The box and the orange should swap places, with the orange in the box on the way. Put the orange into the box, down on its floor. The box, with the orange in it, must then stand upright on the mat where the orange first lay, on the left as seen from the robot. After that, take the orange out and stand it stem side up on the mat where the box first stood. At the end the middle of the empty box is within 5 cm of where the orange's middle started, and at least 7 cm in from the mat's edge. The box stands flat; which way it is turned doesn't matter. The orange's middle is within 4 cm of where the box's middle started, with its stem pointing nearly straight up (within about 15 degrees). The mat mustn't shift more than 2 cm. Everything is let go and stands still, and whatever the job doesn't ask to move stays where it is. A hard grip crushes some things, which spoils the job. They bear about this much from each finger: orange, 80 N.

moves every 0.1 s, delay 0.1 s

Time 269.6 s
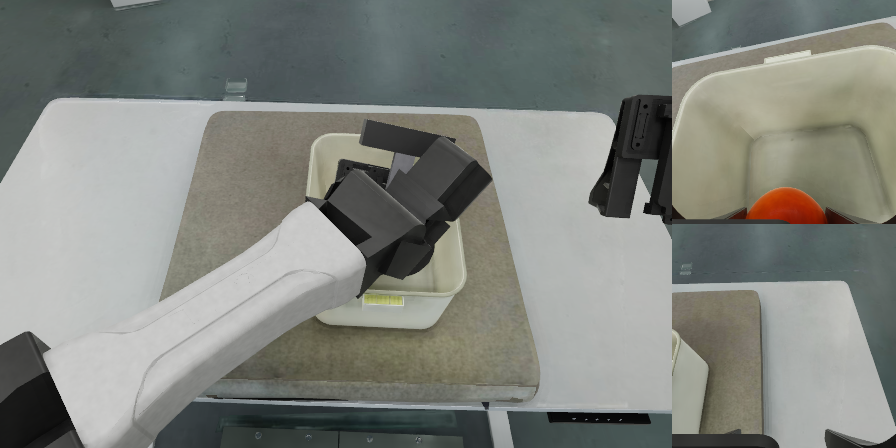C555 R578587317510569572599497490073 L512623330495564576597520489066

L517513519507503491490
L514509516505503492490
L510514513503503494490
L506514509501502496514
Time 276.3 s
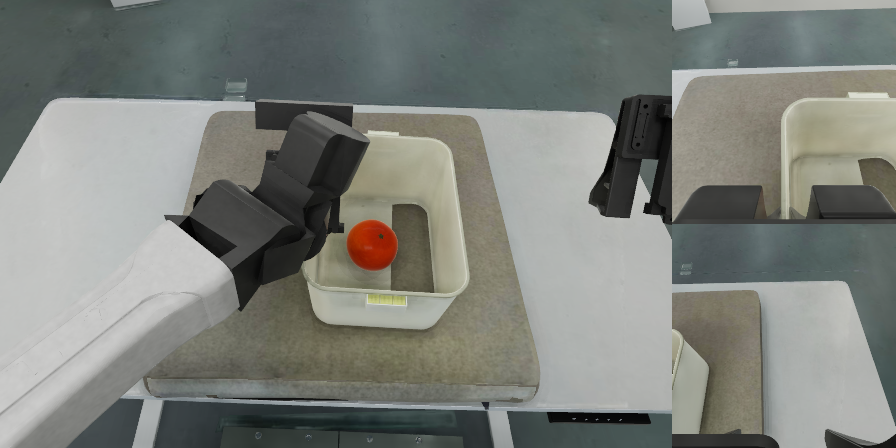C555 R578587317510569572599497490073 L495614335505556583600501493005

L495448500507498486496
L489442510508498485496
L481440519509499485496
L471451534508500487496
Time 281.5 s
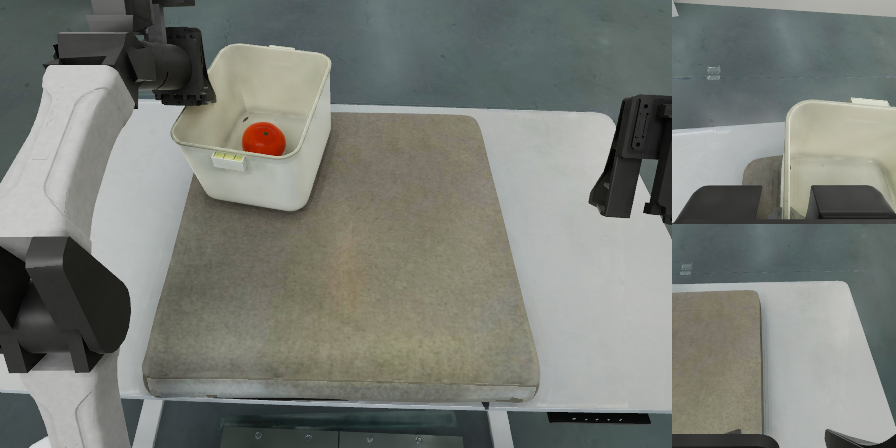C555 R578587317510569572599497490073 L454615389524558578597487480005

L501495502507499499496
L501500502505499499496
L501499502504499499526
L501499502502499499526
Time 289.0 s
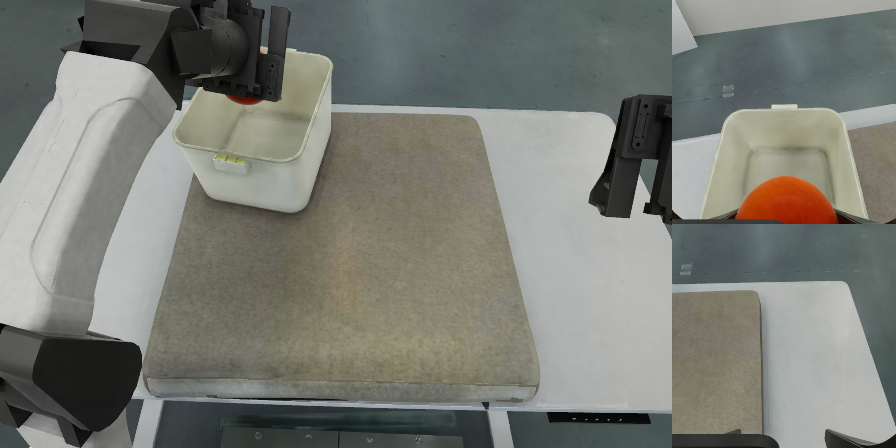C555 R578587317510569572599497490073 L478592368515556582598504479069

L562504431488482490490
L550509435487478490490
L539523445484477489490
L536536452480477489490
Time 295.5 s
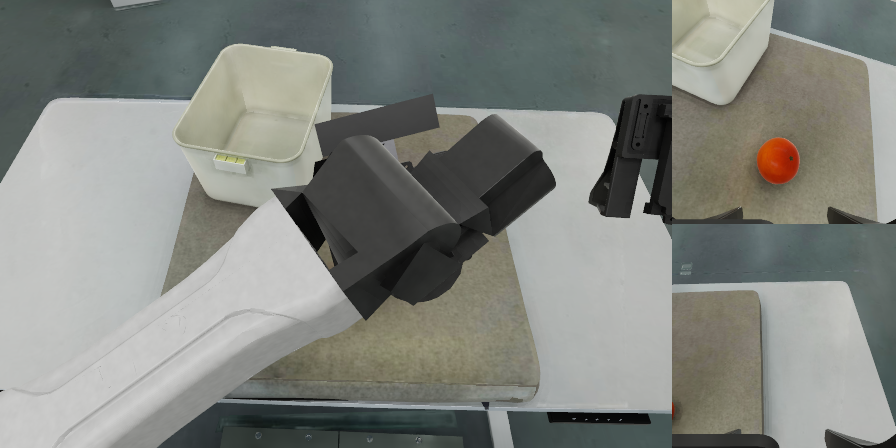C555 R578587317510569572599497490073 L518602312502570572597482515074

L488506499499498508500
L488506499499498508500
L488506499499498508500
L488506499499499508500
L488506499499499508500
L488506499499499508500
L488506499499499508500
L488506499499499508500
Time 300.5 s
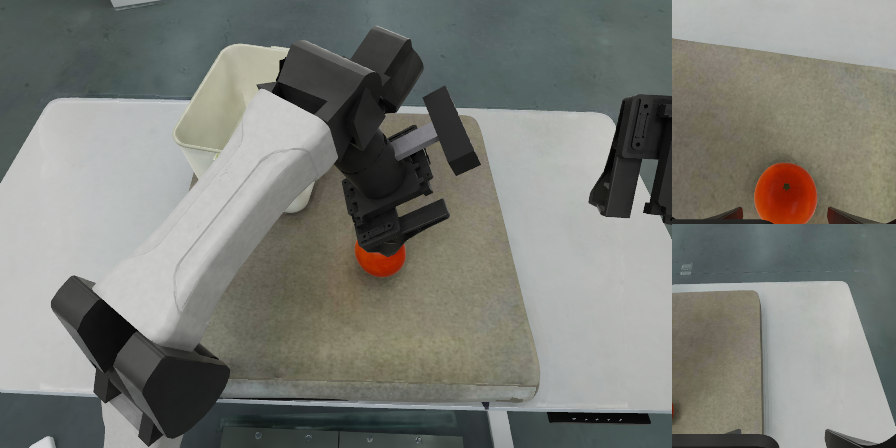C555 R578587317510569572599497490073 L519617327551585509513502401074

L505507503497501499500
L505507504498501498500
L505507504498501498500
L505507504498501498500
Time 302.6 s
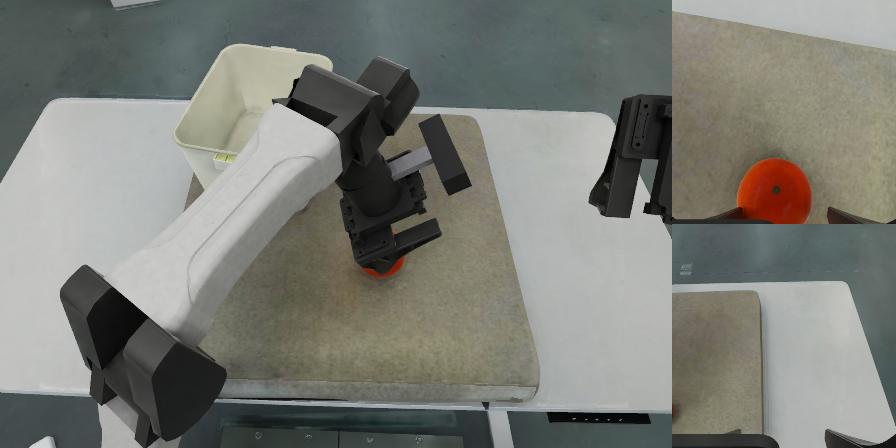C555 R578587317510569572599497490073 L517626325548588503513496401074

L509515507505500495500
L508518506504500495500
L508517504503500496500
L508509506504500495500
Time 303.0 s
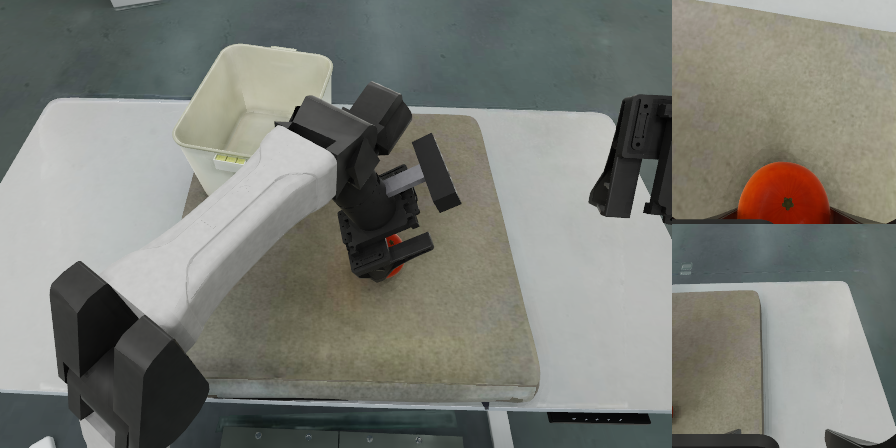C555 R578587317510569572599497490073 L517635325548588504513497401074

L510500507505500494500
L510495508506500493500
L510495507505500494500
L510495507505500494482
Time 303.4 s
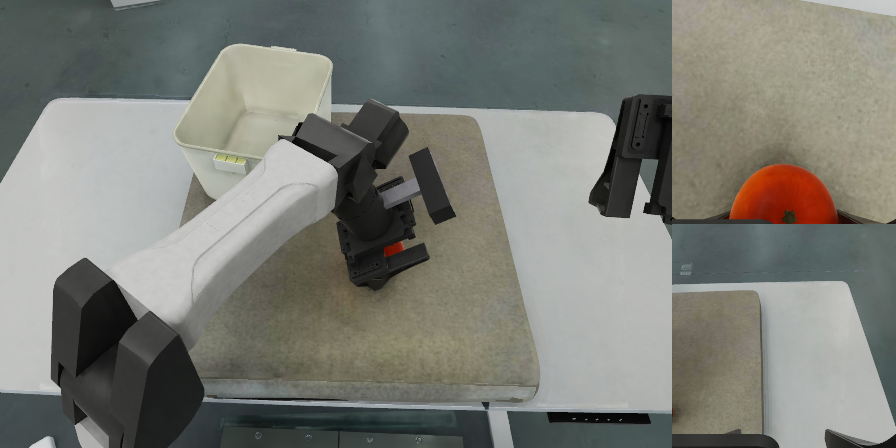C555 R578587317510569572599497490073 L517638325548588504513498401074

L510494507504500495482
L509495506504500495487
L509494506503500495488
L509494506503500495488
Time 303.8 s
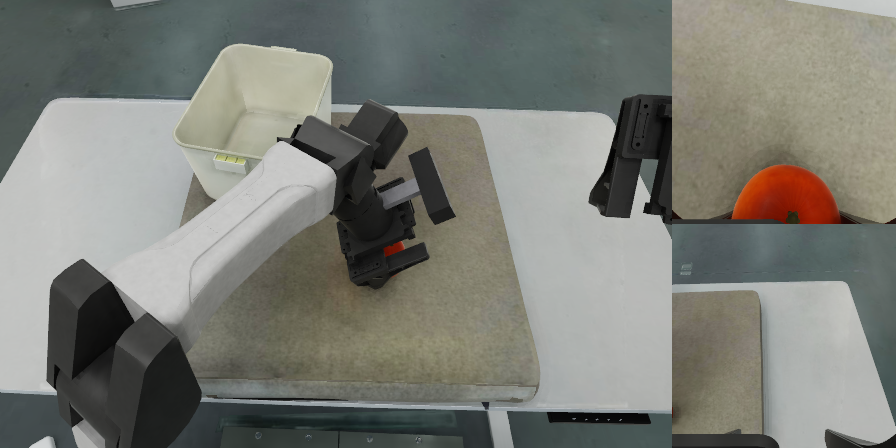C555 R578587317510569572599497490073 L517638326548587505513499401069

L509494506503500495490
L509479506504497493490
L509463506504495491490
L510459507505487486490
L510456508506480481490
L509461509507474478490
L508468512508471477490
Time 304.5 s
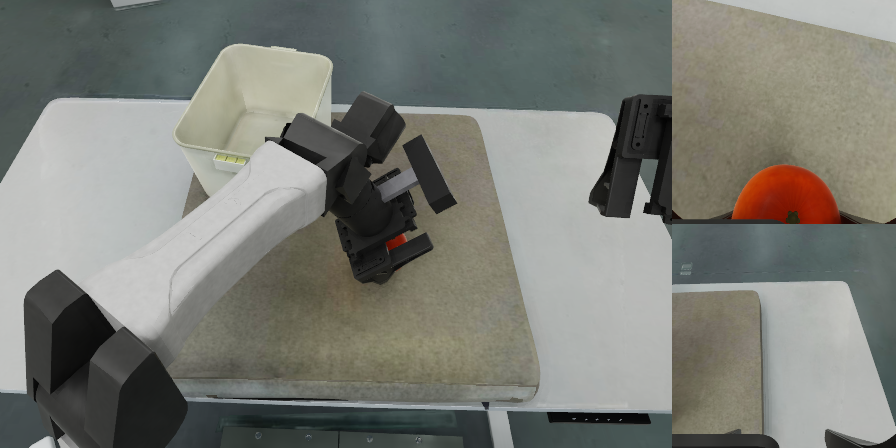C555 R578587317510569572599497490073 L517633325553584511523498403069

L511474518511469477490
L512477523512468478490
L512476525515468479490
L513473527517468478490
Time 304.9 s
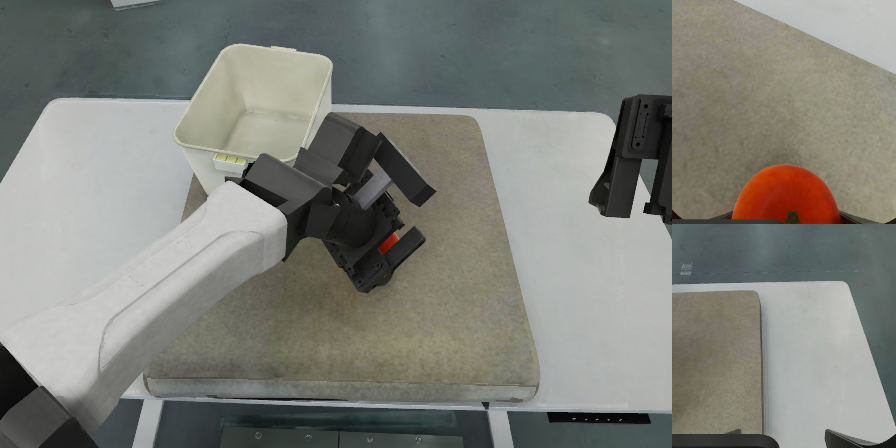C555 R578587317510569572599497490073 L516633324558576530549497413069

L514471525518471480490
L515469522517474481490
L515468521516479483490
L512469519514482485490
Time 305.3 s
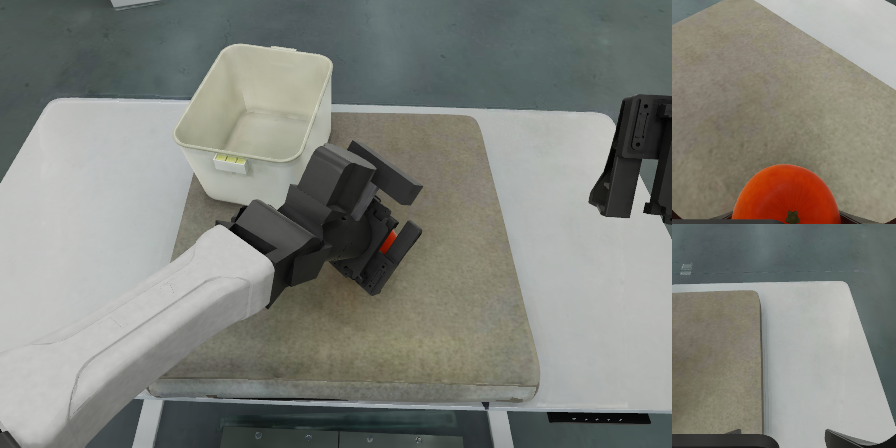C555 R578587317510569572599497490073 L516633327554567551569499428069

L509471516512488487490
L509472513510492489490
L508474510508495491490
L509475508508497492490
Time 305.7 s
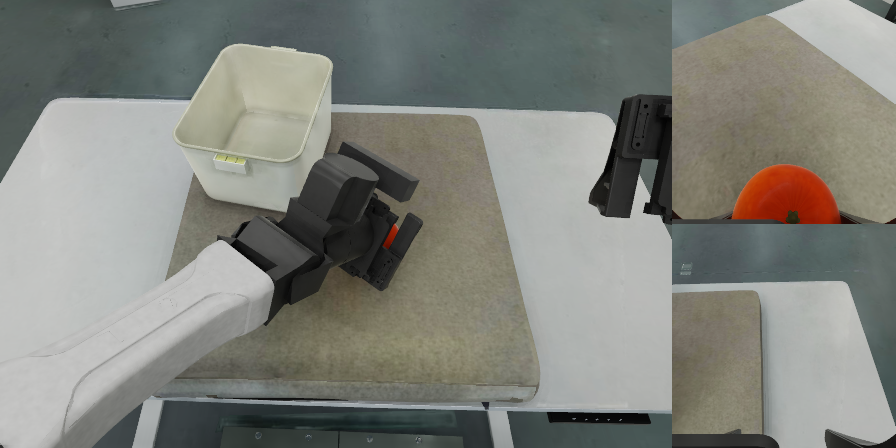C555 R578587317510569572599497490073 L517632329552562559576499435069

L509476507507497492490
L509476506507498492490
L509477506507498493490
L508477505507499493490
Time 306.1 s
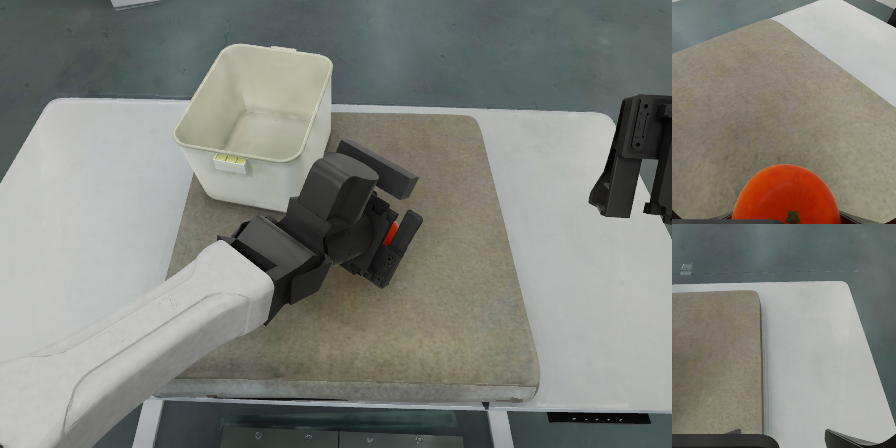C555 R578587317510569572599497490073 L517632330551560561577499436069

L508478505507499493490
L509478505507499493490
L509478505506499493490
L508478505506499493490
L508478505506499493490
L509478505506499493490
L509478505506499493490
L508478505506499493490
L508478505506499493490
L509478505506499493490
L508478505506499493490
L508478505506499493490
L509478505506499493490
L509478505506499493490
L509478505506499493490
L508478505506499493490
L509478505506499493490
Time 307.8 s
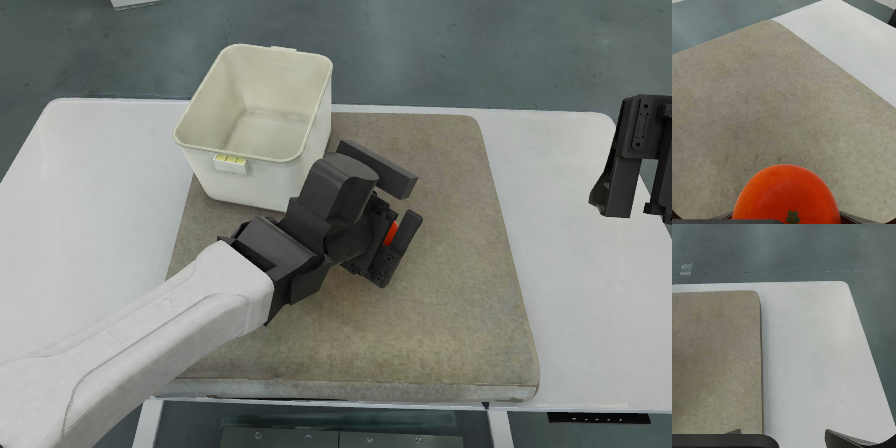C555 R578587317510569572599497490073 L517631330551560561577499436069

L508479505506499494490
L507481504506499494490
L507482504505499495490
L506482504505499495490
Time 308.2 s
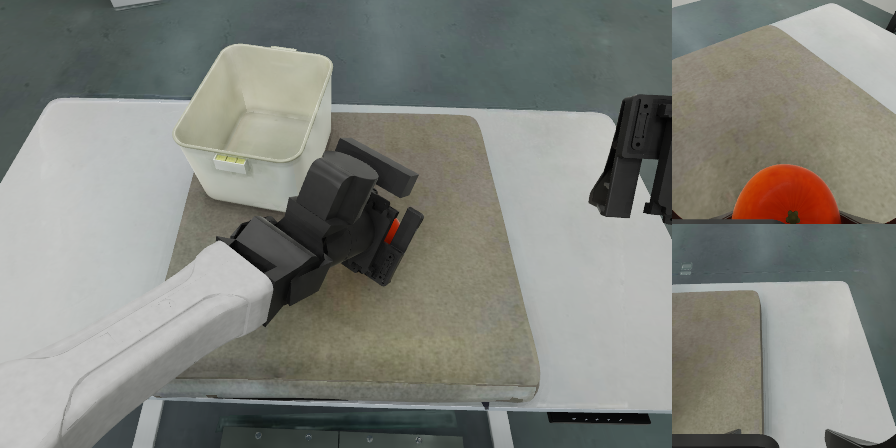C555 R578587317510569572599497490073 L517630331552559562577498437069

L506483503505499495490
L506483503505499495490
L503496502502500498490
L500510500500500500490
L500514500
L501516501
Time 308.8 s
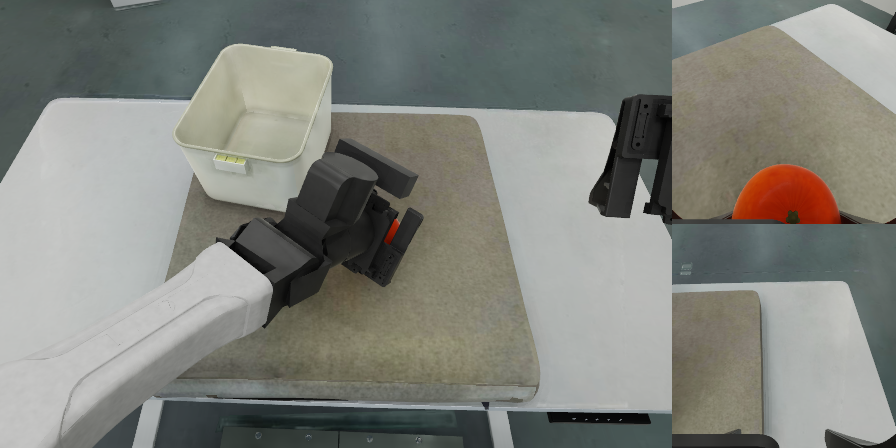C555 R578587317510569572599497490073 L517632330552559562577498437069

L503512503
L506508506503500497490
L506508507504500497490
L506509507503500497490
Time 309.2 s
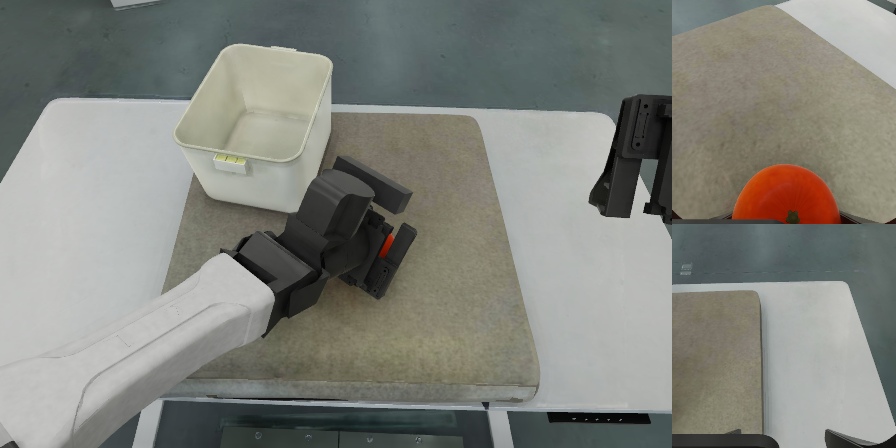C555 R578587317510569572599497490073 L516637329551561561577498437069

L506507507503500497514
L505506506502500498506
L505505506502500499505
L503506504
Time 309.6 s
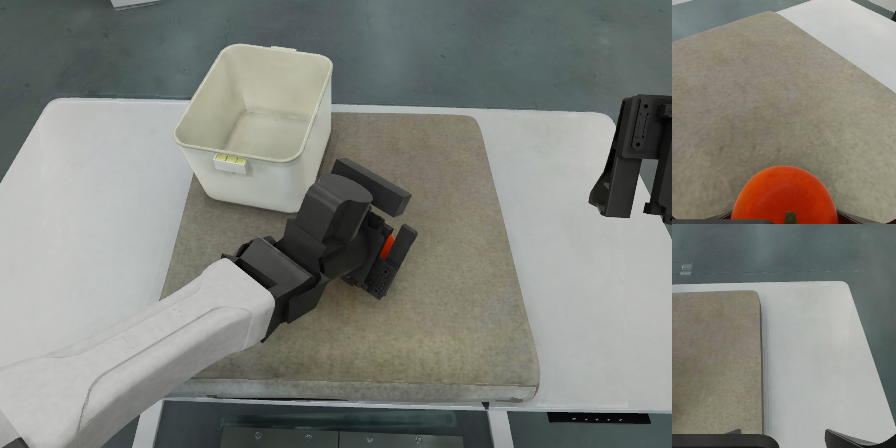C555 R578587317510569572599497490073 L517637330552558562577498437073

L503508503
L502509502
L502509502
L502510502
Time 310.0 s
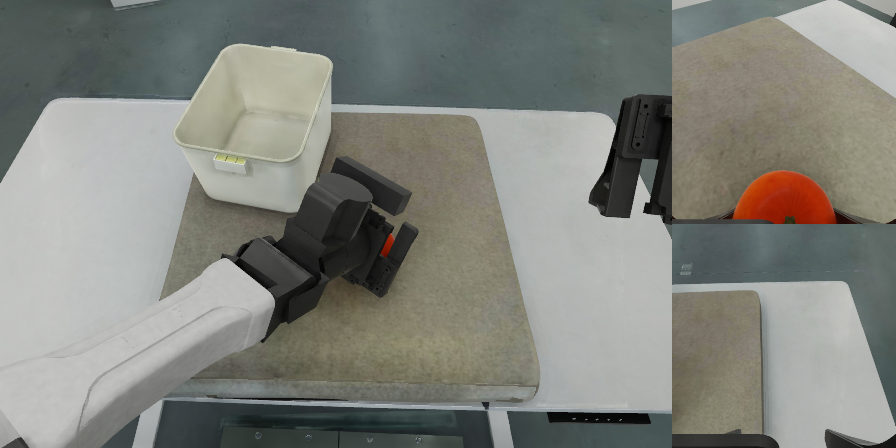C555 R578587317510569572599497490073 L517637330553557563577498437073

L501495501
L500480501
L496464497498500502500
L492448493497500502500
L481440480495500504500
L470438467492500506500
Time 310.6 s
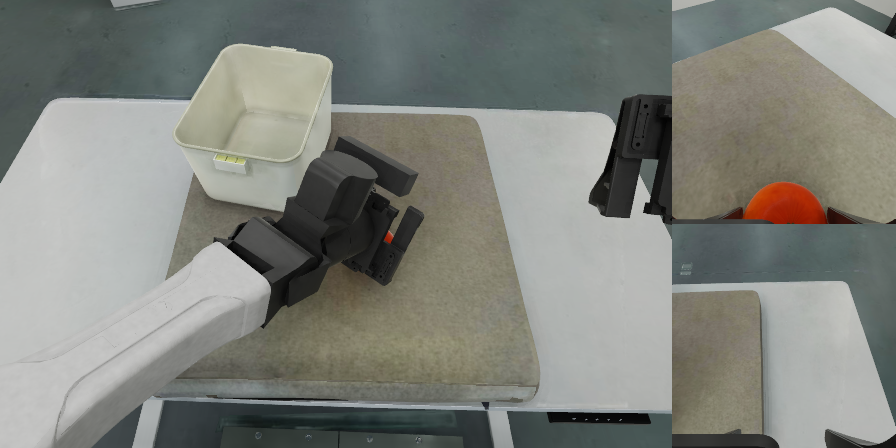C555 R578587317510569572599497490073 L517627330553557563577498437073

L466448462490500508500
L466459461489501509500
L470478467488501510500
L474491471488501510500
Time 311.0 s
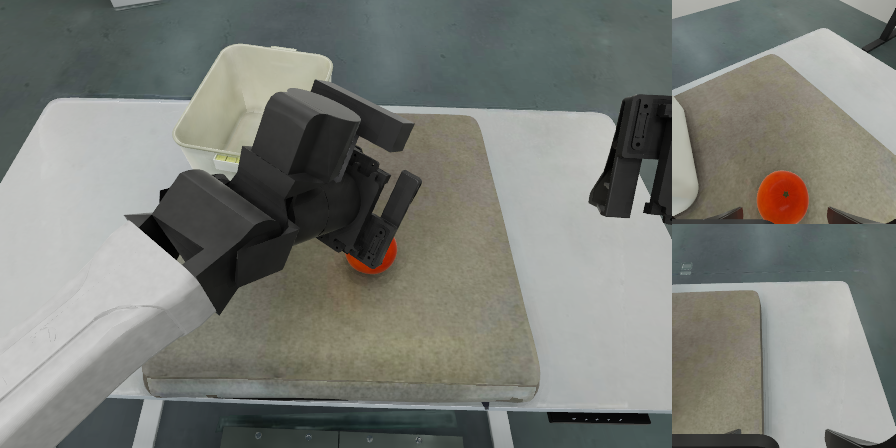C555 R578587317510569572599497490073 L511605323552559562577498437073

L481501479490501508500
L486504486492501506500
L491503491495501504500
L493500495497501502500
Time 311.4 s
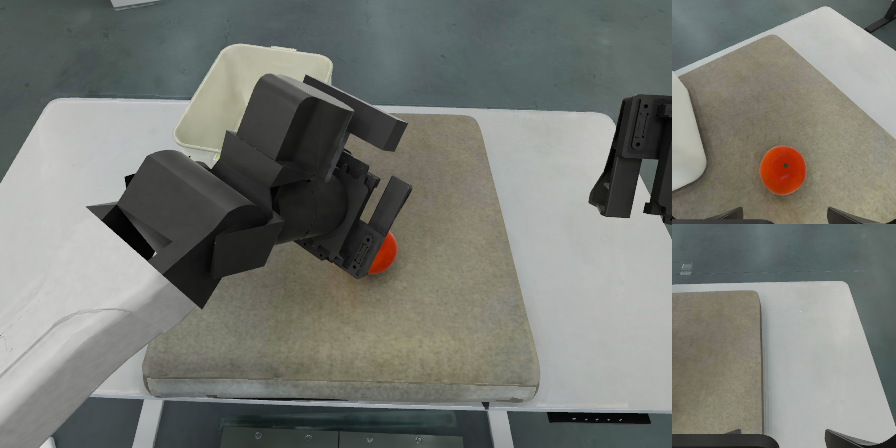C555 R578587317510569572599497490073 L507604317548566557577499437073

L495497497
L496496498
L497496498
L497496498
L497496498
L497496498
L497496498
L497496498
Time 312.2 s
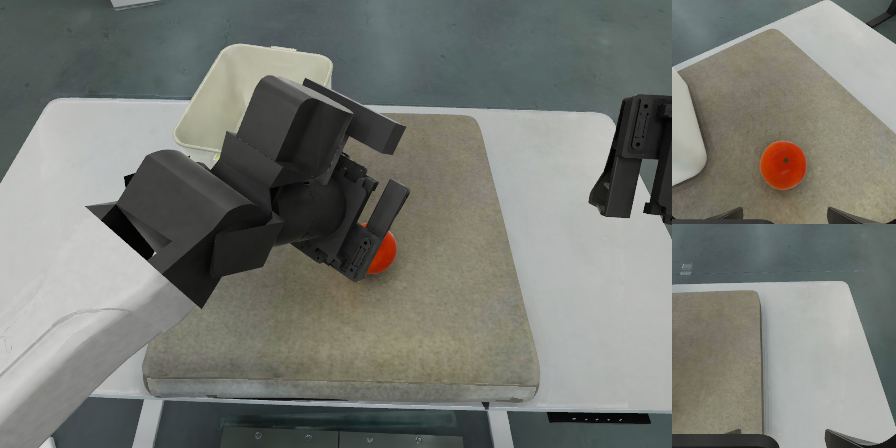C555 R578587317510569572599497490073 L506605317547568556577499437073

L497496498
L499497499
L499500499
hold
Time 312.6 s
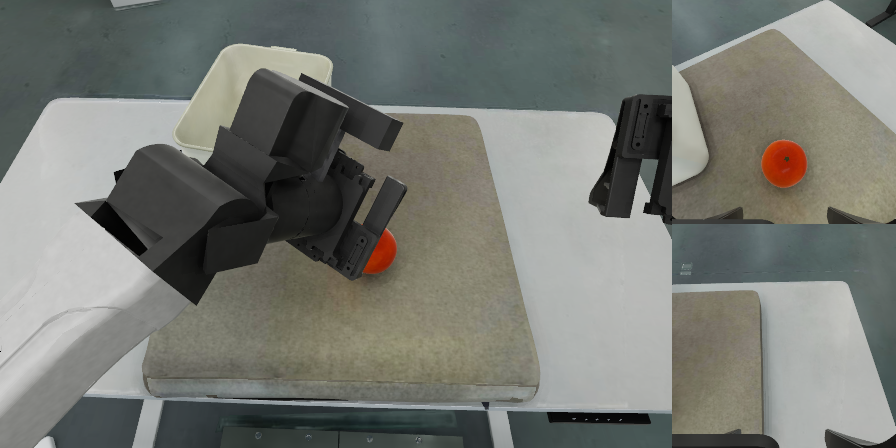C555 R578587317510569572599497490073 L505604317547568556577498436073

hold
hold
hold
hold
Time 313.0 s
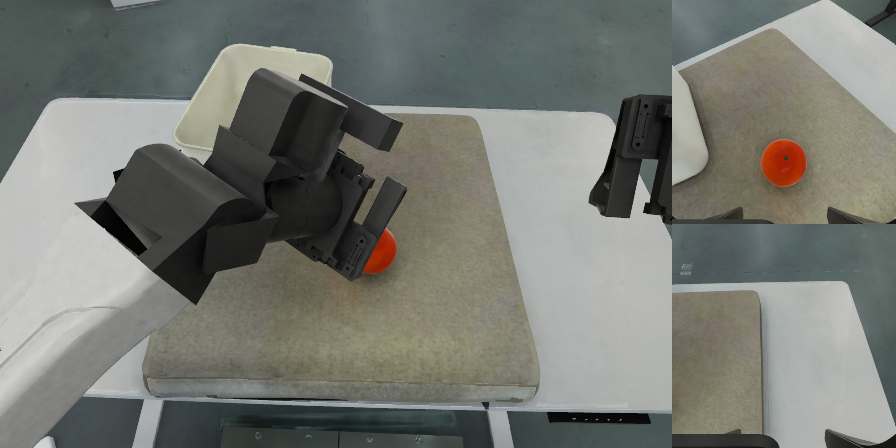C555 R578587317510569572599497490073 L505604317548568556577498436073

hold
hold
hold
hold
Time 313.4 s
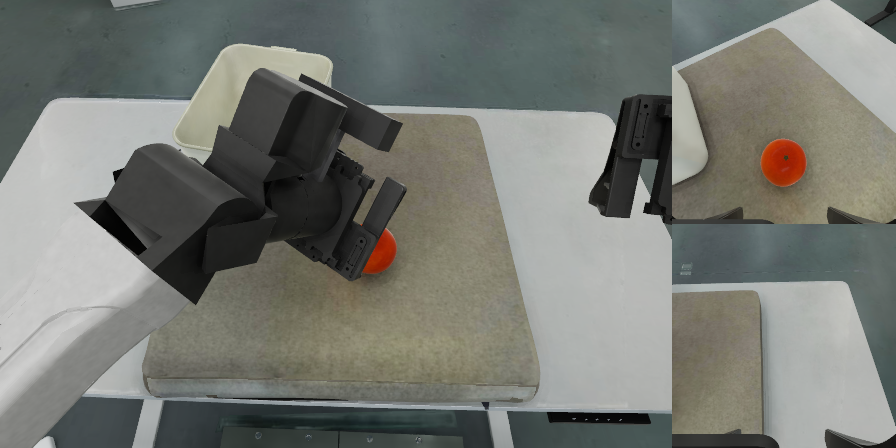C555 R578587317510569572599497490073 L505604317548568556577498436073

hold
hold
hold
hold
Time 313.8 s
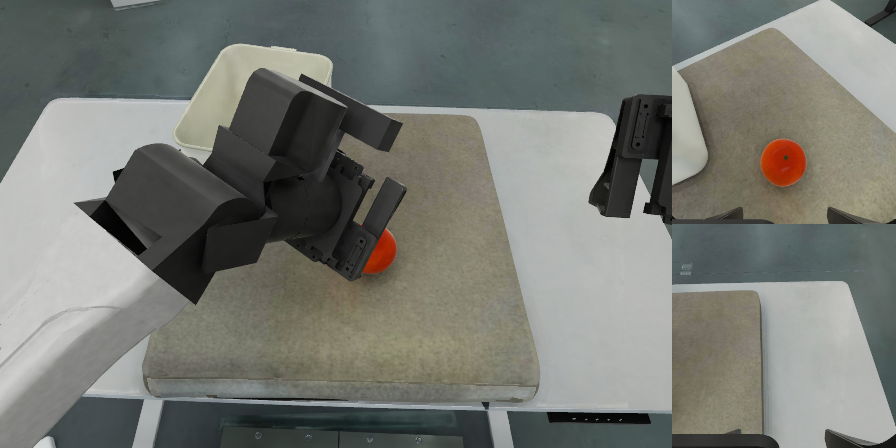C555 R578587317510569572599497490073 L505604317548568556577498436073

done
